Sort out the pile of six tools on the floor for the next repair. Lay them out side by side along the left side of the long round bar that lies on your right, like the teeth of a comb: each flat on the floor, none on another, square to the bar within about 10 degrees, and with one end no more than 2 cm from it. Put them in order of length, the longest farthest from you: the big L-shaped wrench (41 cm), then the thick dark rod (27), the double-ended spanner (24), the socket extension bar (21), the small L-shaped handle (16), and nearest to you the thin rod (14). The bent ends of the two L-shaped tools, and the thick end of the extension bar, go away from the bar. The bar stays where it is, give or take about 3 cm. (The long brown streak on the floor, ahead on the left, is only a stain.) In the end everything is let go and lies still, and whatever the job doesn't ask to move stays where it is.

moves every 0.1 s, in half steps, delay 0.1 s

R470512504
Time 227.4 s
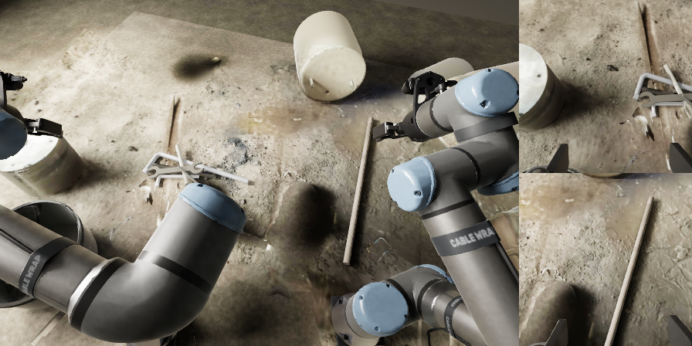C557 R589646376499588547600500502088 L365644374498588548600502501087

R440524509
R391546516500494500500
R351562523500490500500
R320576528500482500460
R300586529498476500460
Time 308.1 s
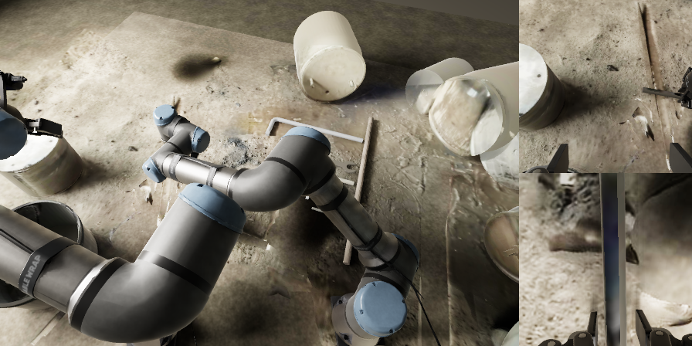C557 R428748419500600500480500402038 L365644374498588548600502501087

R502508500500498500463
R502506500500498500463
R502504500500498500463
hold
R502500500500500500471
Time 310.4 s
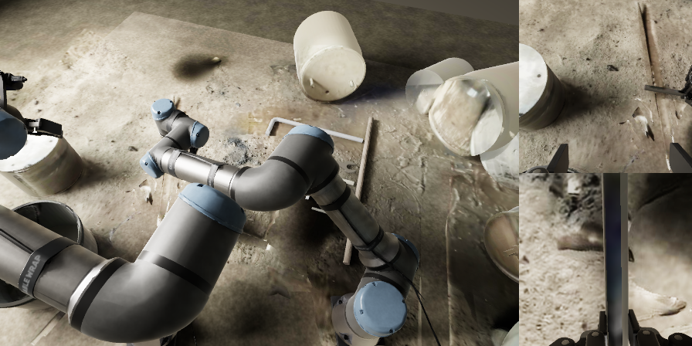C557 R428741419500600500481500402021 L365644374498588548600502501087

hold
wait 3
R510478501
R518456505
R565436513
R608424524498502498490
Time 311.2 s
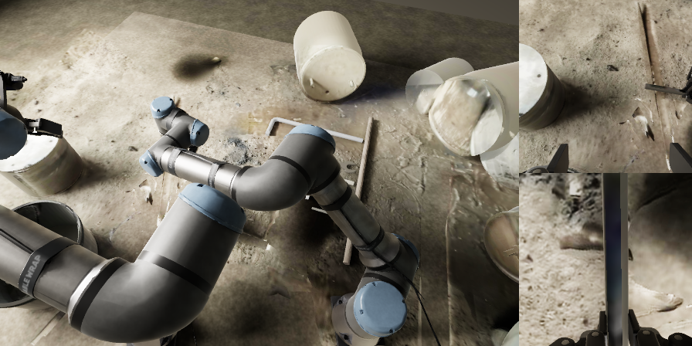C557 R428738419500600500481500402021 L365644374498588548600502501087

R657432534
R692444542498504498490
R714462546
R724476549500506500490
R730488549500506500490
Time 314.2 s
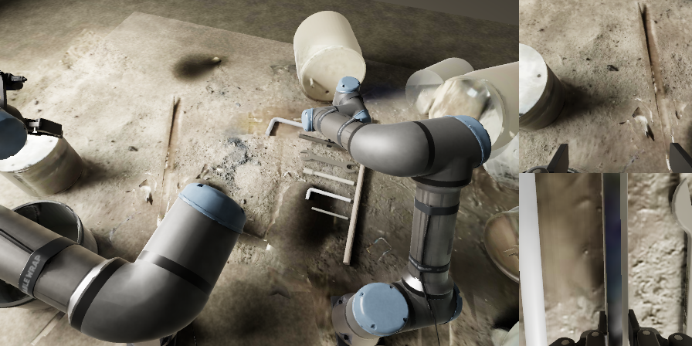C557 R580746453500600501468500405021 L365644374498588548600502501087

R502512496498500500517
R502510496498500500517
R502508498498500500516
R502510496
R502508496
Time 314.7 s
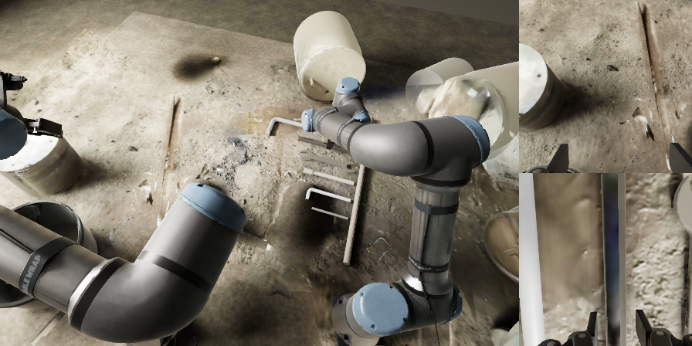C557 R579746453500600500468500405038 L365644374498588548600502501087

R502508498
R502508498
R502508498
R502508498
R502508496
R502506496
R502506498
R502504498
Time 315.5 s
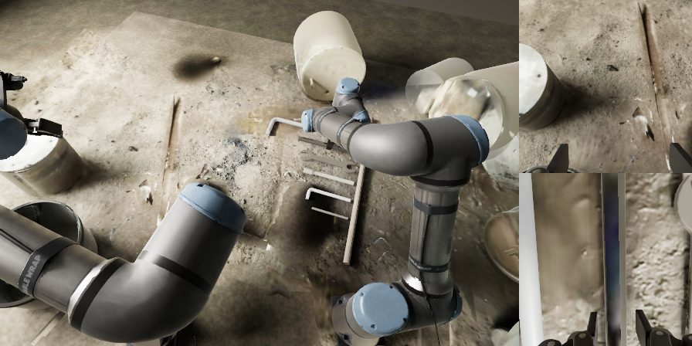C557 R580747453500600500468500405038 L365644374498588548600502501087

R502504498
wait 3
R502478498
R502452498
R507404491
R515360487
R535336465
R554324444
R576332418
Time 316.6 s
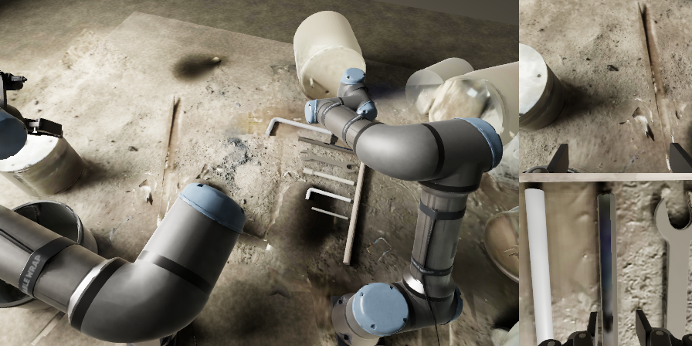C557 R581736451500600499468499405038 L365644374498588548600502501087

R595344399
R608364384
R617380375
R611400379
R604418386
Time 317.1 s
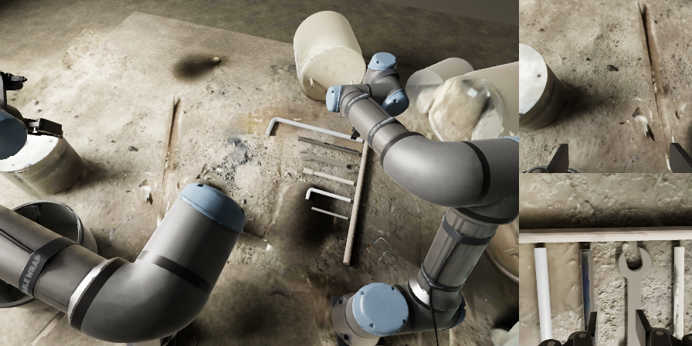C557 R596711436500600499468499405038 L365644374498588548600502501087

R585436407
R569452425
R546468448
R528480468
R515488483
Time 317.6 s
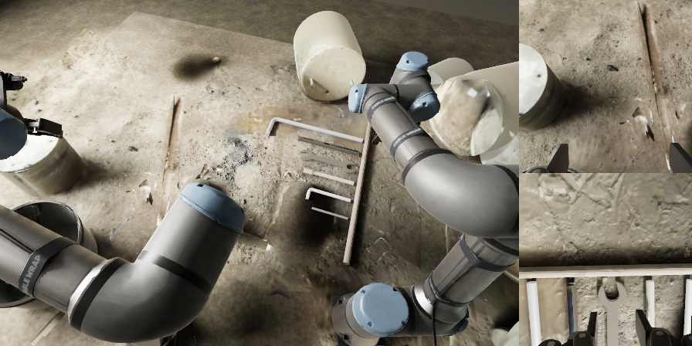C557 R608702422500600499468499405038 L365644374498588548600502501087

R507492491
R504494496
R502496498
R500496498
hold
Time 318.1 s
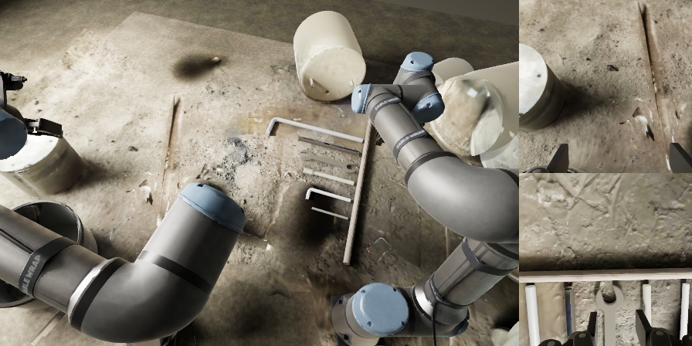C557 R610701421500600499468499405038 L365644374498588548600502501087

hold
hold
hold
hold
hold
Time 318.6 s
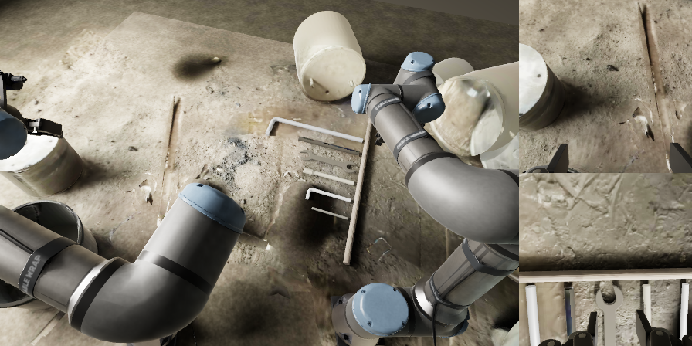C557 R610701421500600499468499405038 L365644374498588548600502501087

hold
hold
hold
hold
hold
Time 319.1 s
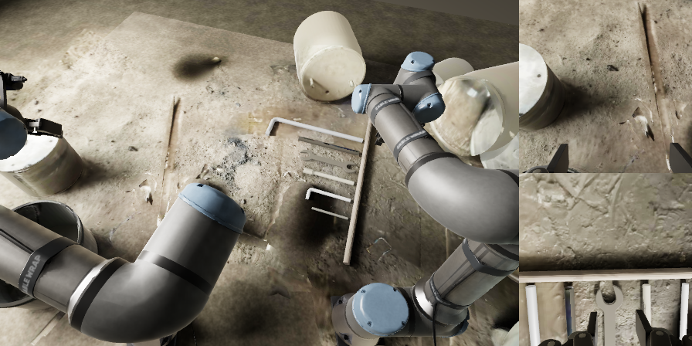C557 R610701421500600499468499405038 L365644374498588548600502501087

done
